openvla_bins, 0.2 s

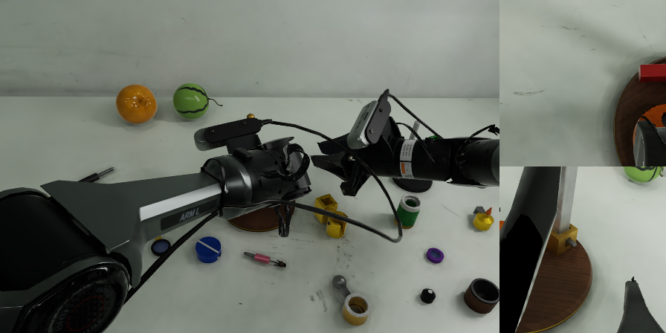R 121 -20 693, -79 -6 61, 47 -71 53, 25. L -24 40 656, -25 16 96, 93 -23 28, 12. Camera 527, 1 -74 -67

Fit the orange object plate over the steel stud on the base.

128 128 128 128 128 128 64 128 128 128 128 128 128 0
